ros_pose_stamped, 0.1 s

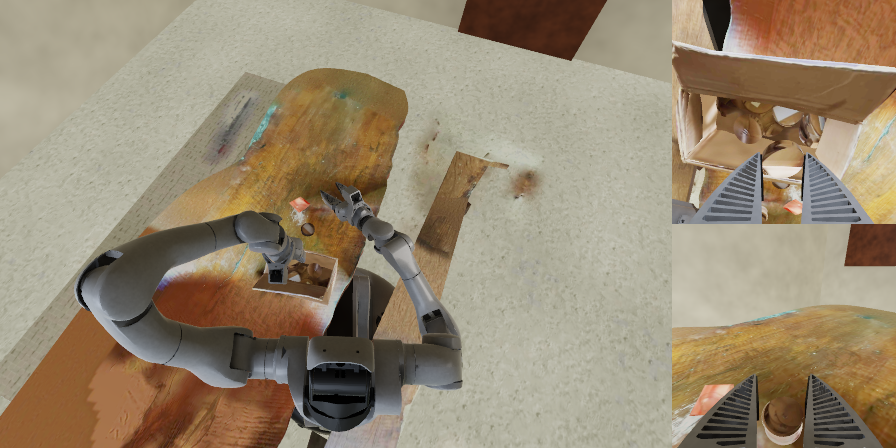R 667 50 73, 78 52 -36, 56 -83 1, 57. L 339 149 165, 29 -8 -95, 4 100 -7, 47. Camera -190 8 1259, 51 1 -86, 3 -100 1
right_pose: {position: {x: 0.6668, y: 0.0496, z: 0.0734}, orientation: {x: -0.788, y: -0.242, z: -0.542, w: 0.162}}
right_gripper: {position: 0.0567}
left_pose: {position: {x: 0.3389, y: 0.1493, z: 0.1649}, orientation: {x: 0.013, y: 0.988, z: -0.036, w: 0.148}}
left_gripper: {position: 0.0472}

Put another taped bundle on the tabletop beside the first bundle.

right_pose: {position: {x: 0.6666, y: 0.0497, z: 0.0735}, orientation: {x: -0.788, y: -0.242, z: -0.543, w: 0.162}}
right_gripper: {position: 0.0563}
left_pose: {position: {x: 0.3356, y: 0.1476, z: 0.1801}, orientation: {x: 0.044, y: 0.985, z: -0.040, w: 0.165}}
left_gripper: {position: 0.0455}
